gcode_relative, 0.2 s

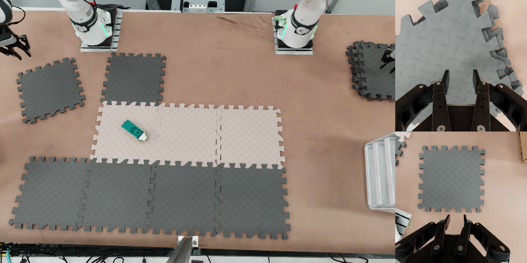R 187 -796 108, 12 5 -99, 39 -92 0, 41. L 231 893 101, 2 1 -100, -54 -84 -2, 42. Camera 872 45 1041, -32 -2 -95, -2 100 -1

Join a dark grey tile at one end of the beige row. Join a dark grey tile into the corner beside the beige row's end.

T1 G91 G1 X0.0 Y0.0 Z0.0 A0.0 B0.0 C0.0 S41.6
T2 G91 G1 X-17.9 Y22.1 Z-0.8 A0.2 B0.1 C3.1 S42.2
